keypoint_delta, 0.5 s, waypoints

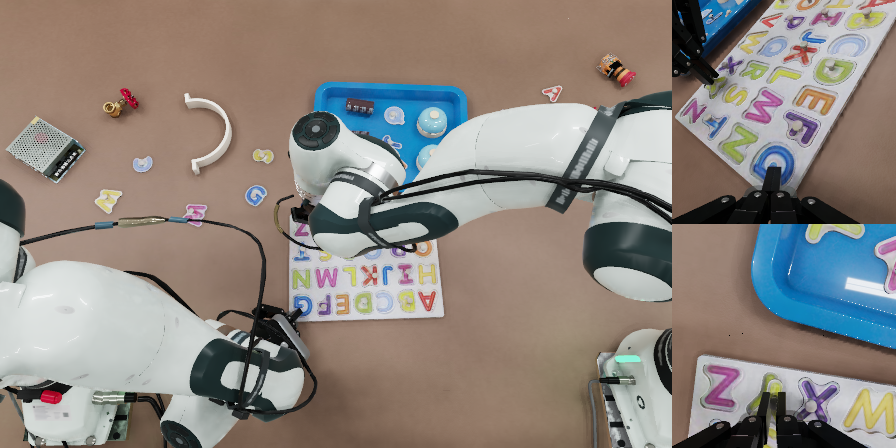R -49 1014 388, 0 100 0, 97 0 22, 9. L -108 1021 201, 36 70 62, 56 36 -74, 0. Camera 1043, -3 93 35, 100 3 0

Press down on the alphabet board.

R494510502509500503492500499 L497513498494500503499503497
